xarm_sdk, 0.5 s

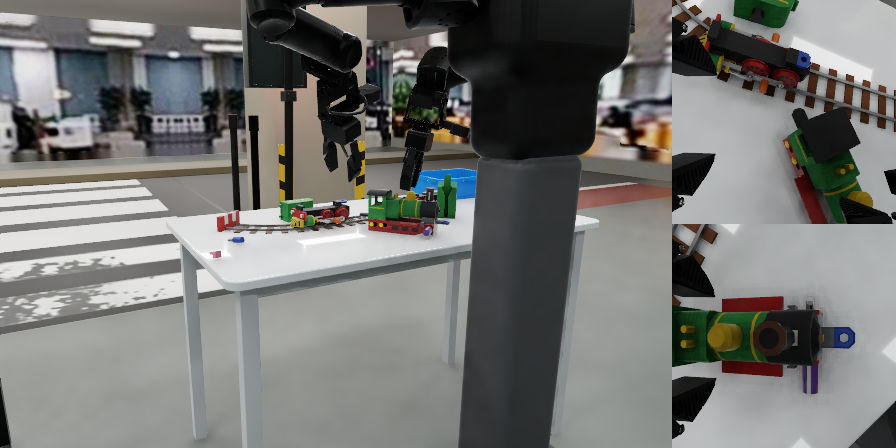R 366 13 126, 14 12 -98, -64 77 0, 66. L 382 208 179, 39 -29 -87, -90 -32 -30, 63. Camera -729 828 344, 86 -46 -23, -47 -88 0
right.set_servo_cartesian([366.3, 12.6, 125.8, 179.9, 10.4, -140.3])
right.set_gripper_position(571)
left.set_servo_cartesian([381.8, 207.8, 179.3, -161.2, -23.0, -77.7])
left.set_gripper_position(541)

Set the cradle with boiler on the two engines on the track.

right.set_servo_cartesian([368.7, 14.2, 88.2, 179.9, 10.0, -140.4])
right.set_gripper_position(578)
left.set_servo_cartesian([382.0, 207.5, 179.2, -161.2, -23.0, -77.7])
left.set_gripper_position(540)
